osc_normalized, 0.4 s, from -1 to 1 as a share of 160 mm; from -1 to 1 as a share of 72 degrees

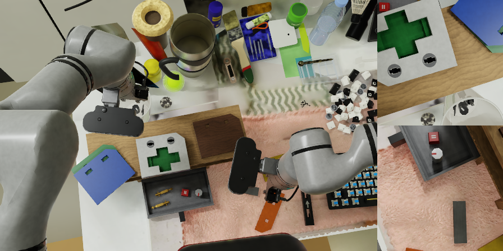R 223 -154 91, 2 0 -100, 94 -34 1, 33. L 437 117 153, 14 -3 -99, 24 97 1, 27. Camera 126 36 989, 27 -4 -96, -14 -99 0

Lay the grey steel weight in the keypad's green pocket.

[-0.036, 0.000, -0.025, -0.002, 0.008, -0.003, -0.01, -0.002, 0.002, -0.007, 0.000, -0.001, 0.000, 0.12]
